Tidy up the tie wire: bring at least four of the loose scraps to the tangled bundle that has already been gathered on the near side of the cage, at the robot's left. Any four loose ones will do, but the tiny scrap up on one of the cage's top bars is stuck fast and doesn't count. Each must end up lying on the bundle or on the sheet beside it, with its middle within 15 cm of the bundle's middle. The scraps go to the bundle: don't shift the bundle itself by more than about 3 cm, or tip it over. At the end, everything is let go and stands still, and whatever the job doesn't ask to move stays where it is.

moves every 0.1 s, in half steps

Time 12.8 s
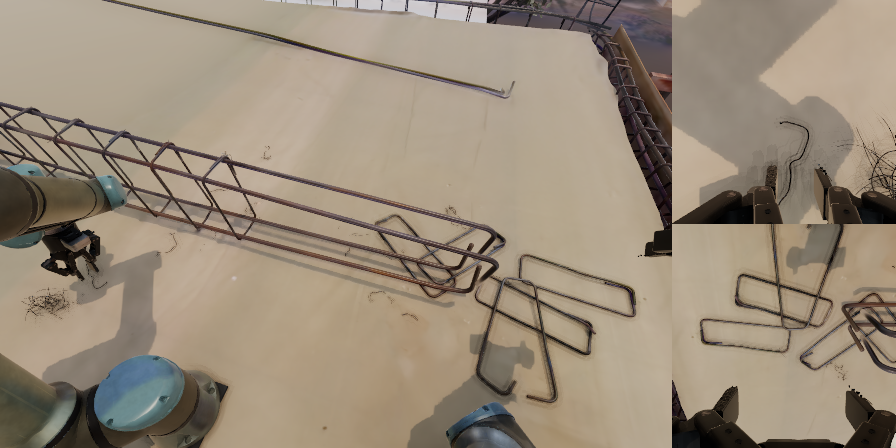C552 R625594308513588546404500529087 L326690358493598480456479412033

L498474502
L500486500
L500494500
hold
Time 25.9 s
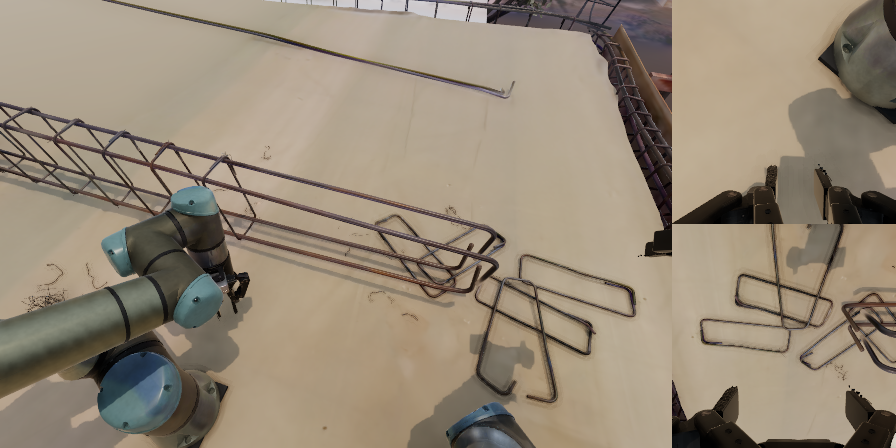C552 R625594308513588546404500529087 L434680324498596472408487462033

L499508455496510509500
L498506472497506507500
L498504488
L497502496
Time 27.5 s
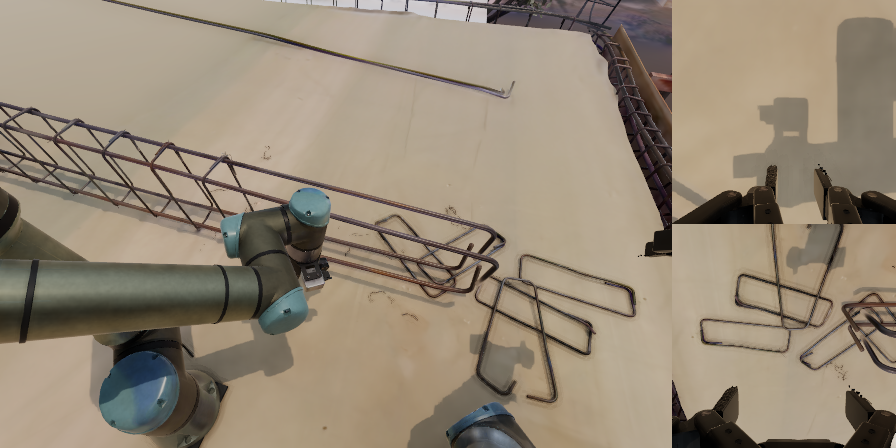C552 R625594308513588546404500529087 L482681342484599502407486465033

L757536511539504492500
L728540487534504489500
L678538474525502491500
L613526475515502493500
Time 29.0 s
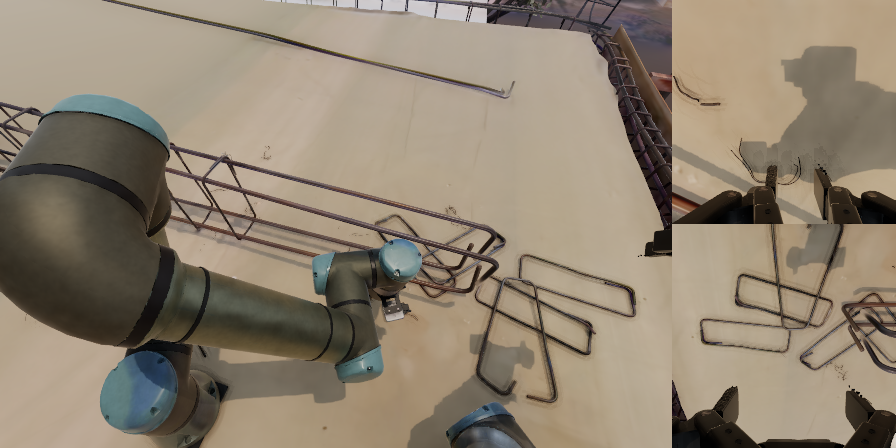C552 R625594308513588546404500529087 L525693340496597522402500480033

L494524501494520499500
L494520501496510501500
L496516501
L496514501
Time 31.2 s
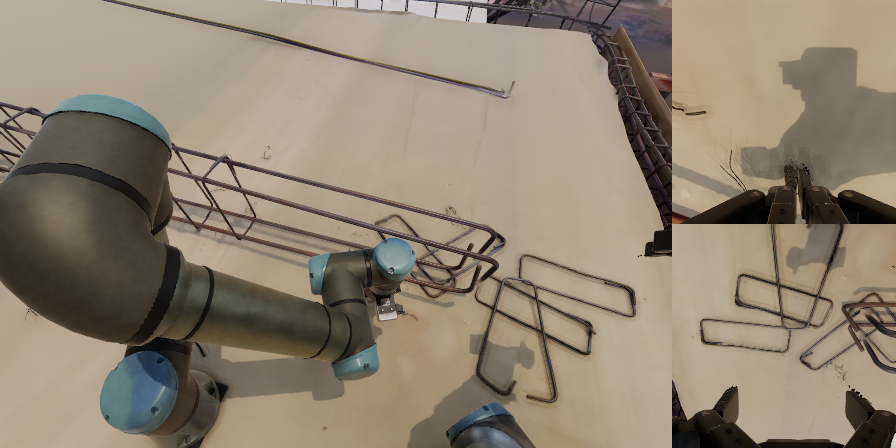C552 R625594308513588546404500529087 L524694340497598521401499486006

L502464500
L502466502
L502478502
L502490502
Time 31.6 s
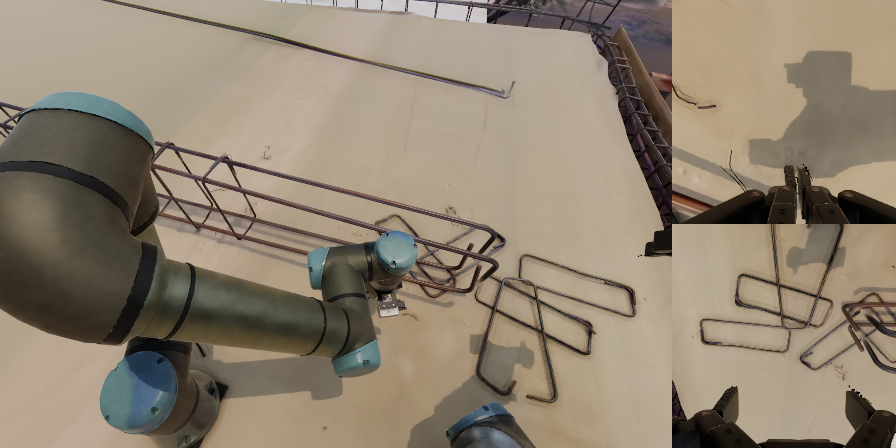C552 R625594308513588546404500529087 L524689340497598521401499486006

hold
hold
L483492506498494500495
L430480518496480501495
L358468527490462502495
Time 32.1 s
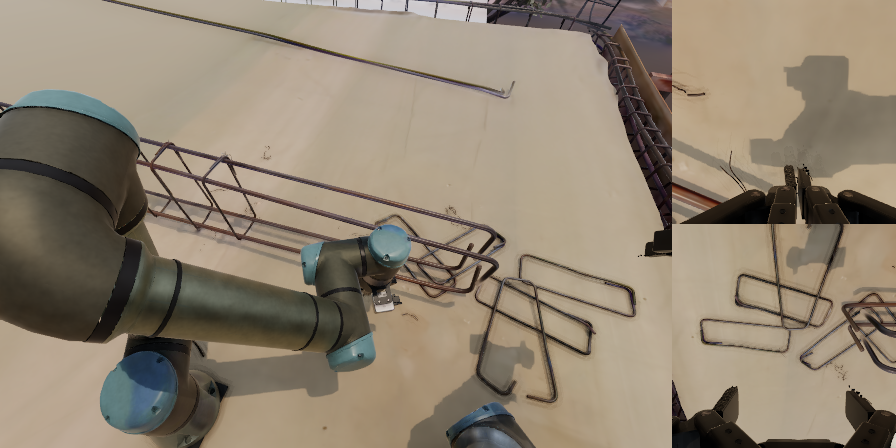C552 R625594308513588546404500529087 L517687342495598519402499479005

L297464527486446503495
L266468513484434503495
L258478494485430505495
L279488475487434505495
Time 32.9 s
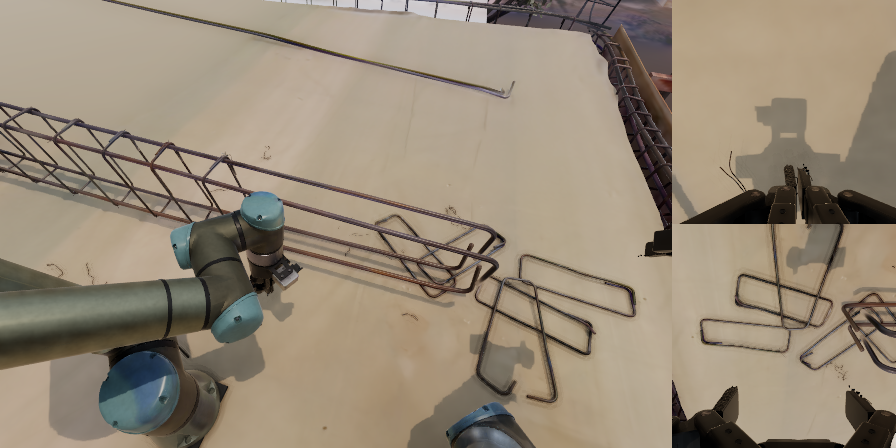C552 R625594308513588546404500529087 L456681340486599499432490428005

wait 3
L494502501
L484502511500492502496
L466502523500484502496
L448504537502472502496
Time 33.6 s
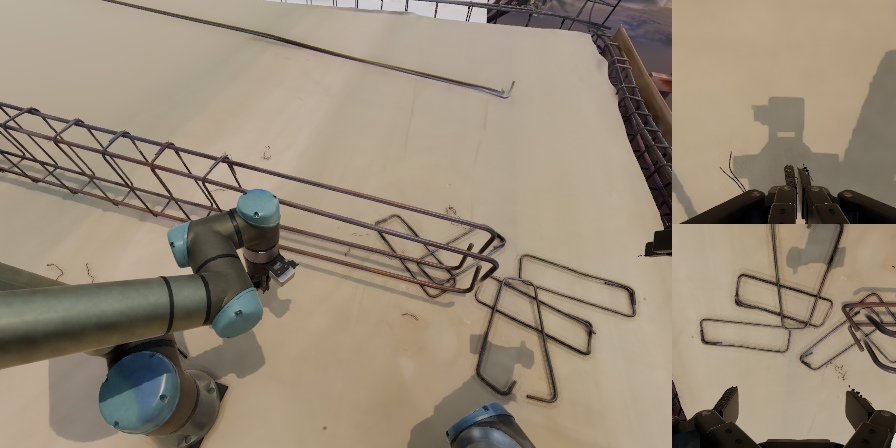C552 R625594308513588546404500529087 L452682342485599498437489423005

L429504545502466500496
L412504550504458501496
L392506550504452501496
L377506547505446503496
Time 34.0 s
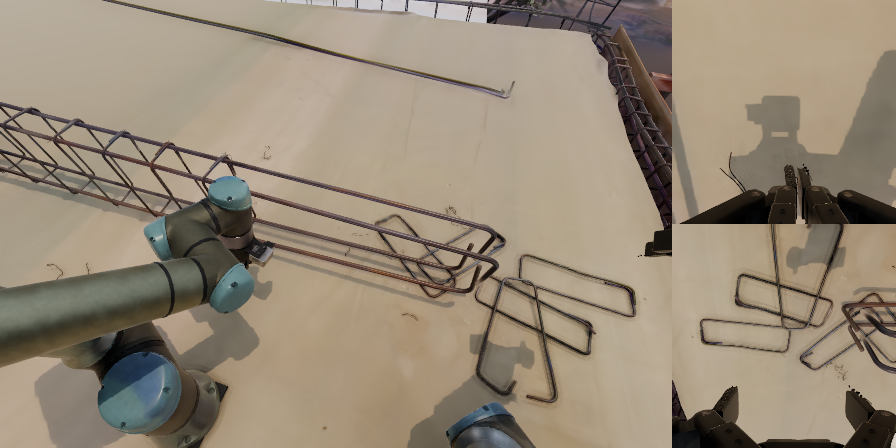C552 R625594308513588546404500529087 L435683351485599496460491409005

L359508541505440503496
L347508529505438503496
L336508517505434503496
L331508500505434503497
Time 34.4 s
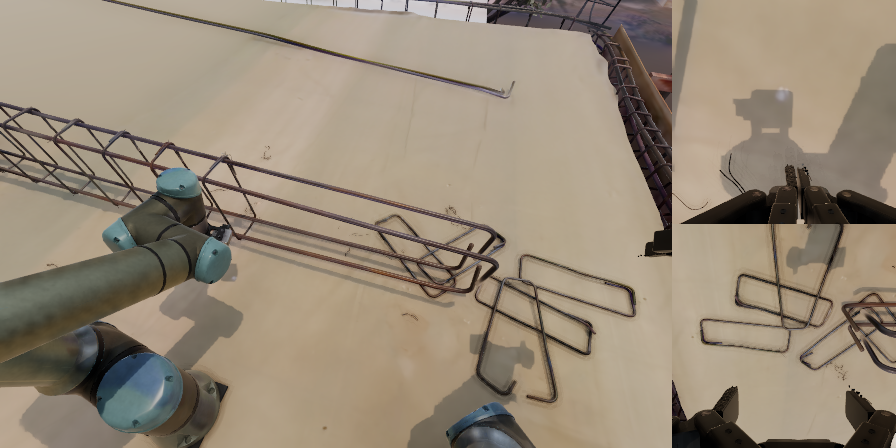C552 R625594308513588546404500529087 L406684356485599493500493400004

L327508482503432505497
L328508465503432505497
L332508448503432505497
L342508436503436505497
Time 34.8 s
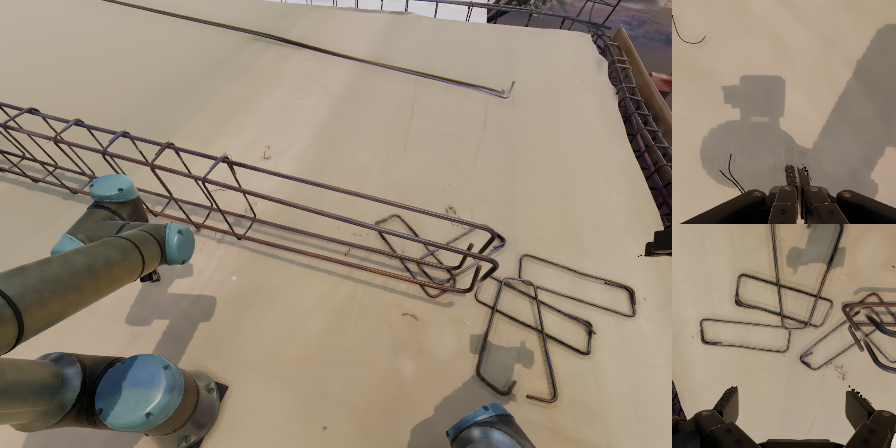C552 R625594308513588546404500529087 L375686349486598489542496409004

L356506425503440505497
L368508414501442506497
L386506413501446504497
L403506413501452504497
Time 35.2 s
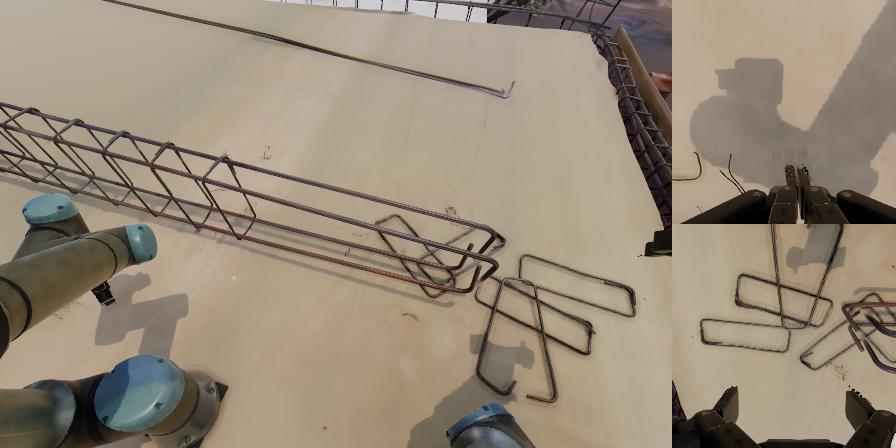C552 R625594308513588546404500529087 L352687333488598485571498430004

L423504424501460504497
L440504435501468504497
L459504447498476502497
L475504466500486500497
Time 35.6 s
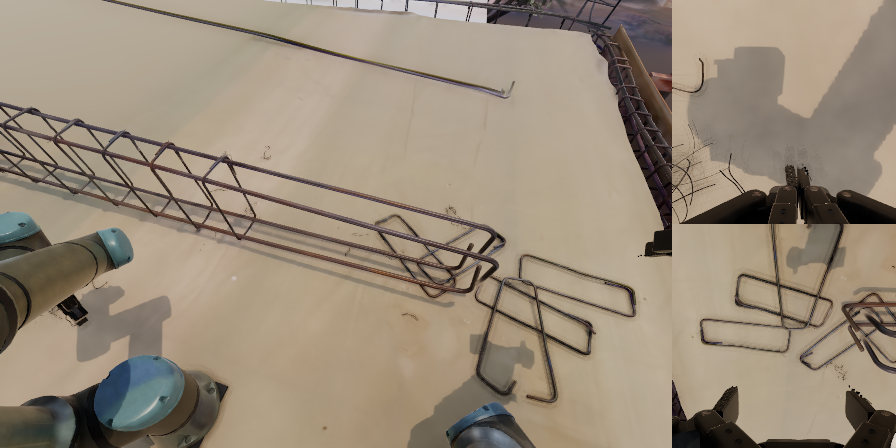C552 R625594308513588546404500529087 L341688322489598483584500445004

L489502486500494500497
hold
hold
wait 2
L500508502
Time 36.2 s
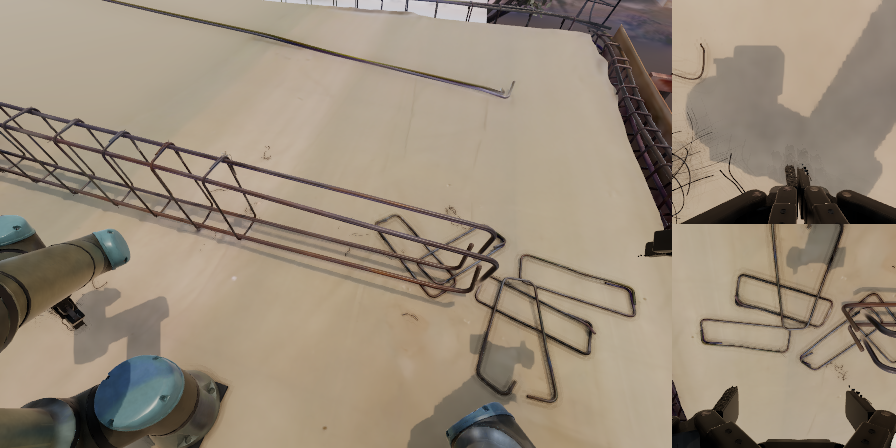C552 R625594308513588546404500529087 L340688321489598483585500447004

L500518502
L500524500
L502522500
L502516498
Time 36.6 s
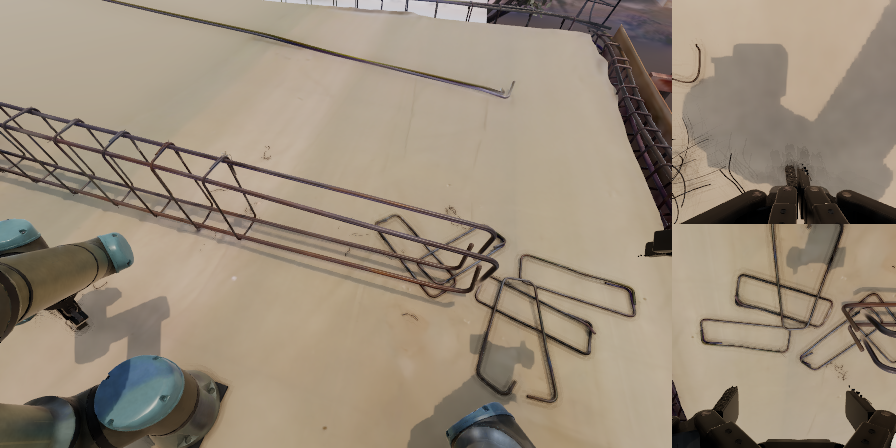C552 R625594308513588546404500529087 L340691321489598483585500447004

L502512498
L500510498
L500508498500500500529
L502506498500500500529
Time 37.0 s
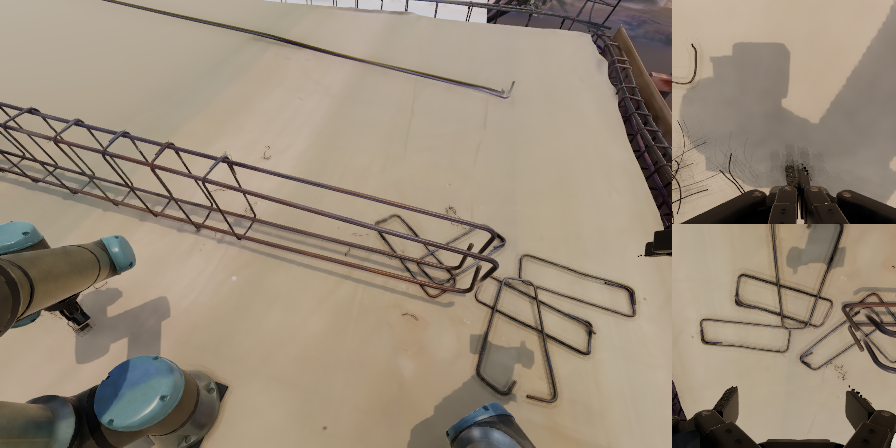C552 R625594308513588546404500529087 L340693321489598483585500447011

L502502498500500500529
L502502498498500500515
L500488498
L500476500
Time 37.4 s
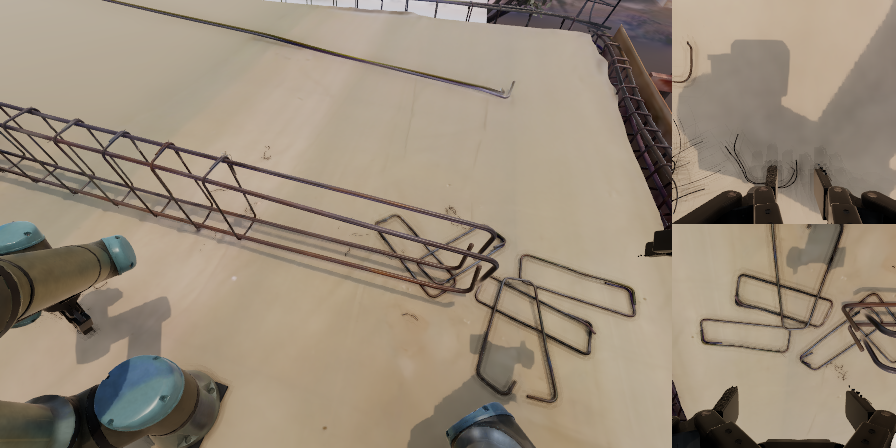C552 R625594308513588546404500529087 L340692321489598482585500447033

L498466502
L500466500
L500474500
L500486500
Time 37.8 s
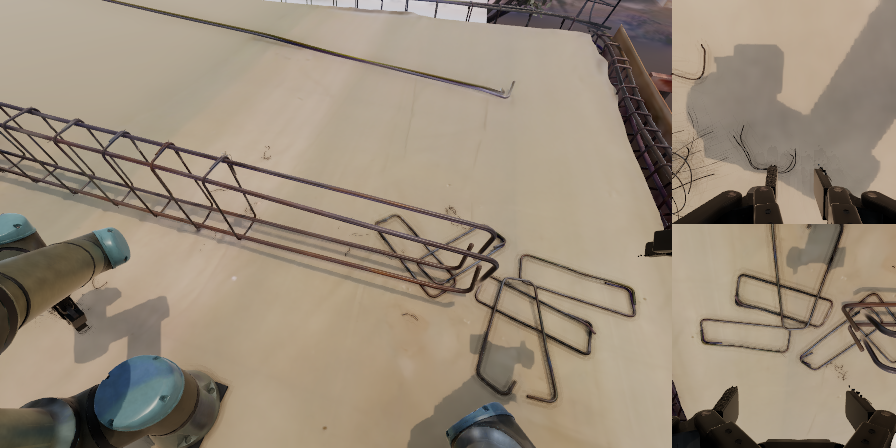C552 R625594308513588546404500529087 L340687321489598482585500447033

hold
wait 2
L503498505
L511498516500506498500
L527498531500512498500
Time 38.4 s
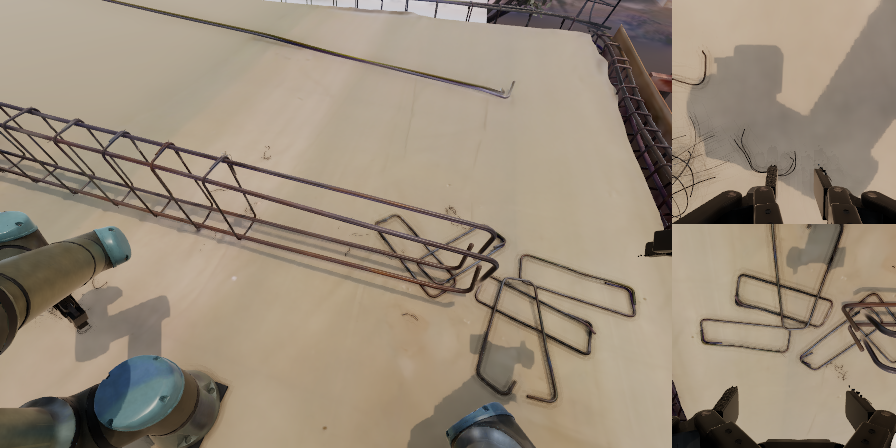C552 R625594308513588546404500529087 L342687322489598482583499445033

L544500546497520496500
L561500559497526496500
L579500568495534495500
L595498575495538495500
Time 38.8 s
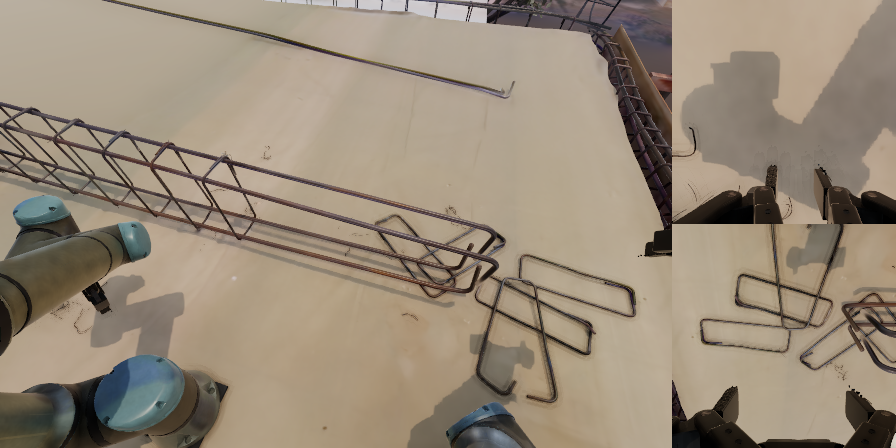C552 R625594308513588546404500529087 L353687333488598482572496431033

L611498574493542495500
L623496571493546495500
L635496563493550497500
L646494554491552498500
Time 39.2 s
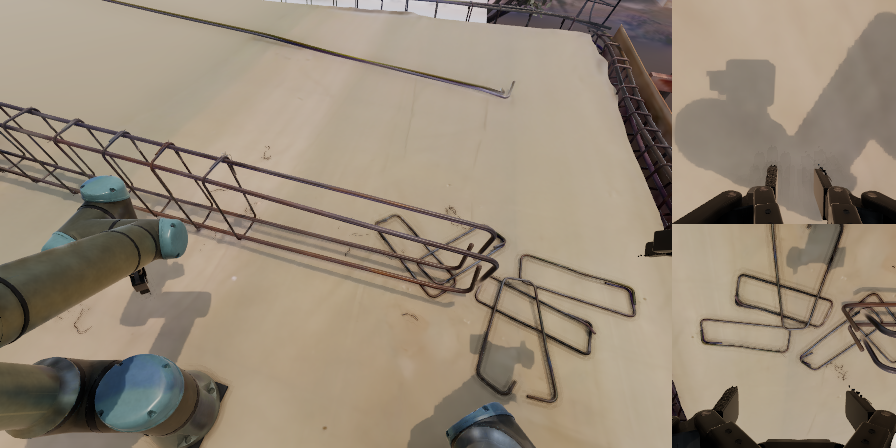C552 R625594308513588546404500529087 L376686346485597482549491413033

L655496538489554498500
L658494525489556498500
L659494511490556500500
L658492495490556500500
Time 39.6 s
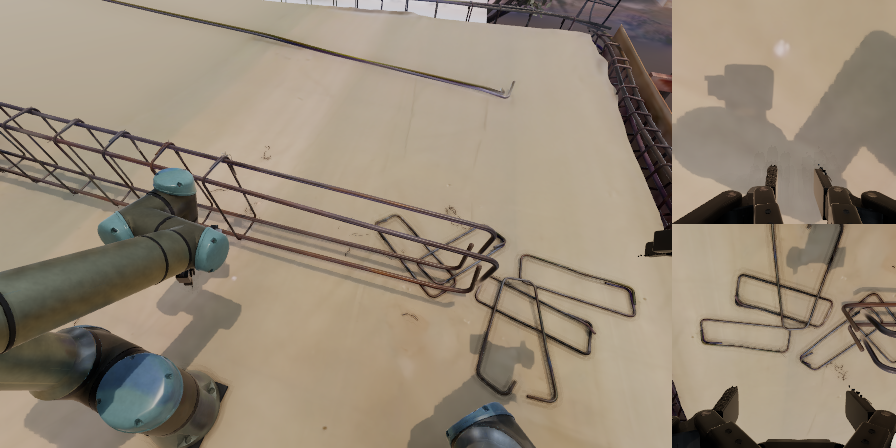C552 R625594308513588546404500529087 L405685350479596482515485402033

L653492479488556502500
L644492465490556502500
L634492455491554504500
L620492447493552504500
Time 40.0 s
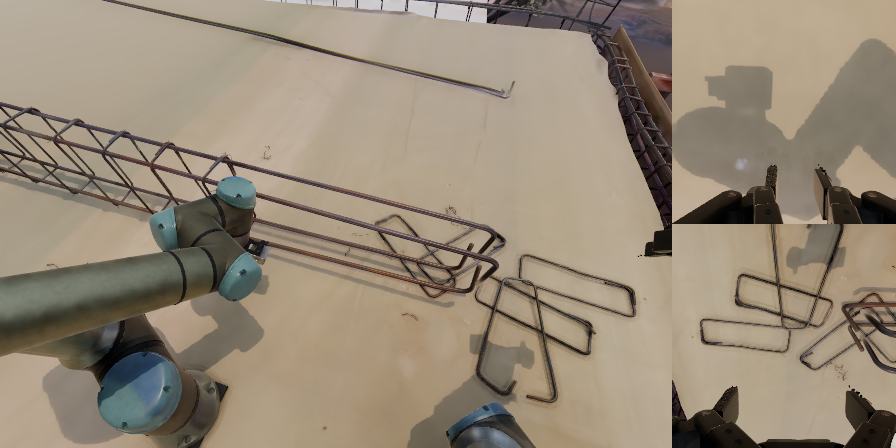C552 R625594308513588546404500529087 L431683344471594485481478404033

L606492440493548506500
L592492439493544506500
L579492437493540506500
L564492442495536505500
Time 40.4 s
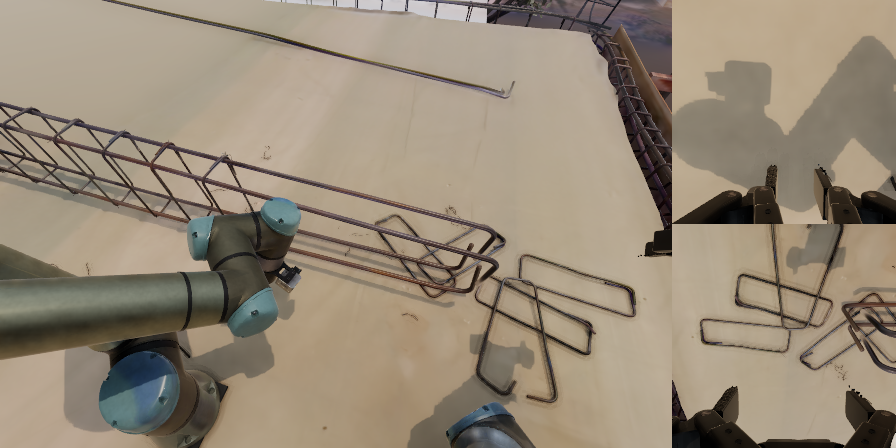C552 R625594308513588546404500529087 L448682333464593490456473414033

L553494449497532505500
L538494458499524504500
L528496468498518502500
L516498480498510500500
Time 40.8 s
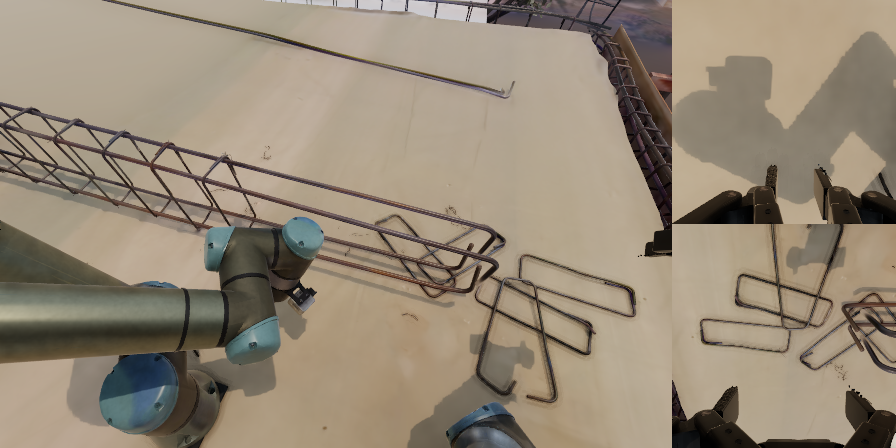C552 R625594308513588546404500529087 L455681325461592494444471422033

L507500493
hold
hold
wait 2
L526498505504500497500
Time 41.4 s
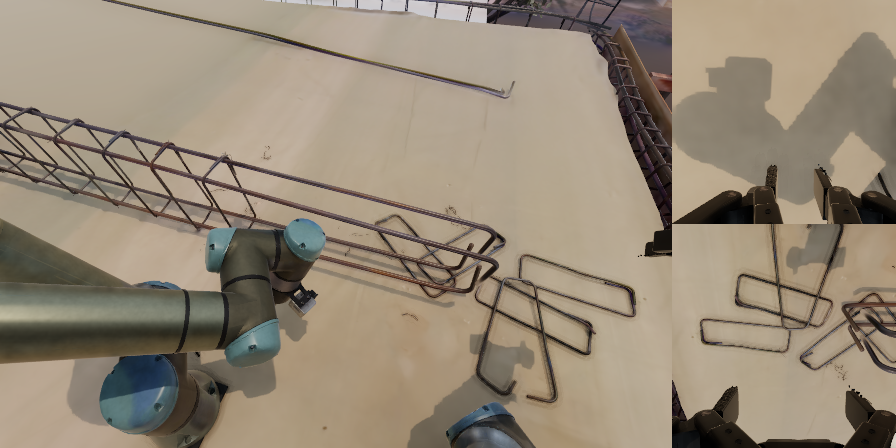C552 R625594308513588546404500529087 L455681325461592494443471423033

L596498519510498488500
L692498533518498476500
L777504536523496465500
L825514524524494458500
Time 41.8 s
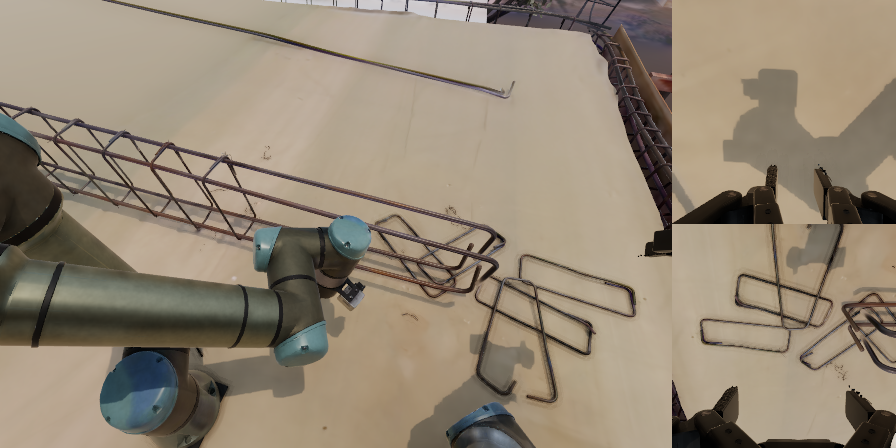C552 R625594308513588546404500529087 L493681330477597504441490420033

L717514511515494473500
L712522498512494471500
L720526486512494467500
L758536476513492463500
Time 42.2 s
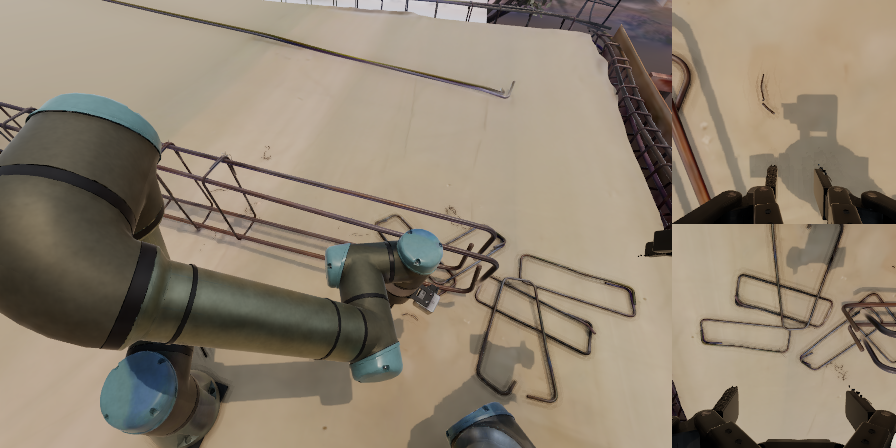C552 R625594308513588546404500529087 L537685330498599513445509417033

L663526477507494476500
L571514488502498489500
L516504497
hold
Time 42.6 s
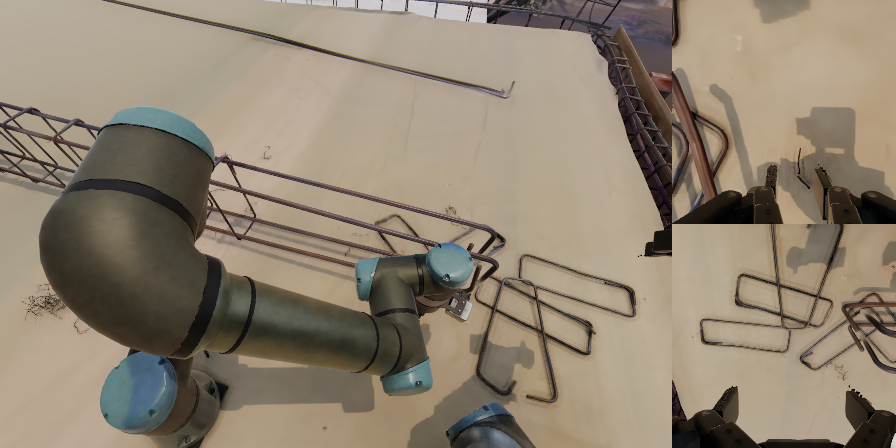C552 R625594308513588546404500529087 L551688328505599515447515417033

hold
hold
hold
L502512500500500500488
L502524500500500500488
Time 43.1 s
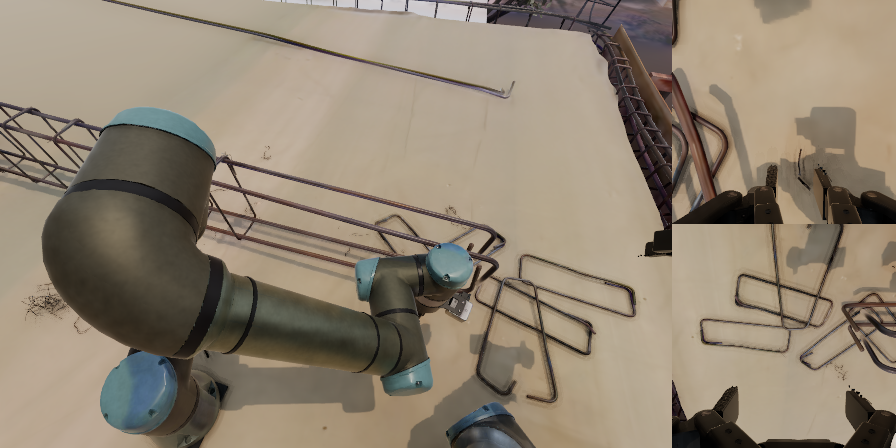C552 R625594308513588546404500529087 L552689328505599515447515417027

L500534498500500502489
L496534499
L498526498
L498522500
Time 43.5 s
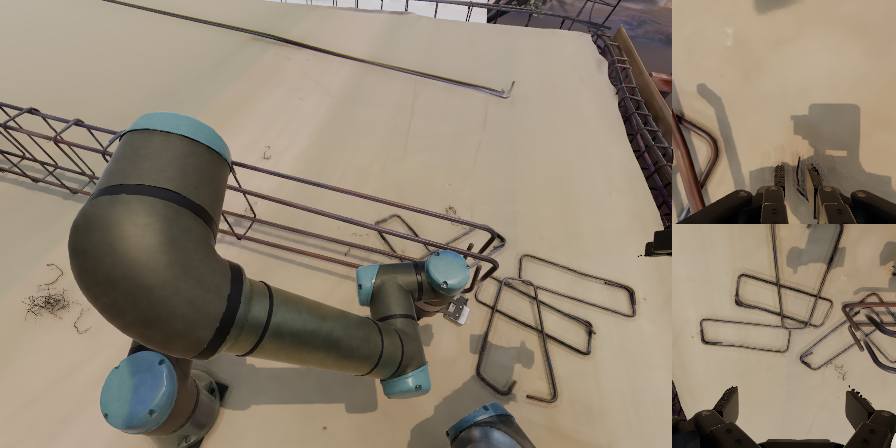C552 R625594308513588546404500529087 L552694328505599515447515416021

L498520500
L496516501
L498510498
L498506498500500500480
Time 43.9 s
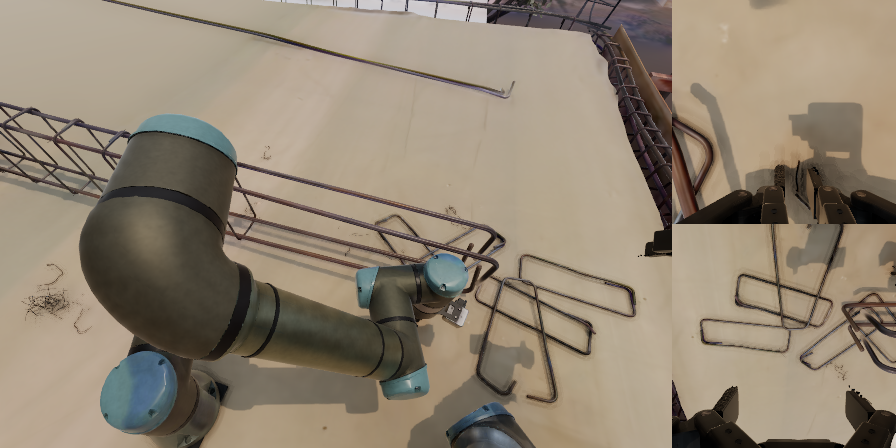C552 R625594308513588546404500529087 L552696328505599515447515416021

L498504500500500500480
L498502500500500500481
hold
hold
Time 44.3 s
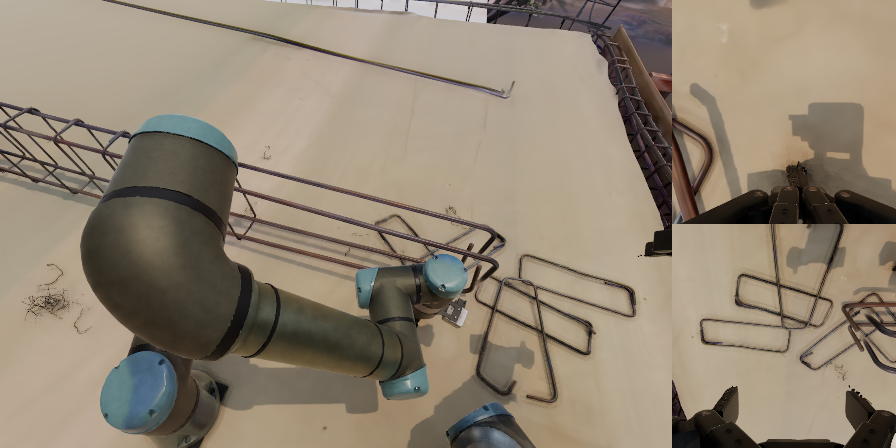C552 R625594308513588546404500529087 L552696328505599515447515416002

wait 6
L498490500
L498478500
L498466500
L504462499
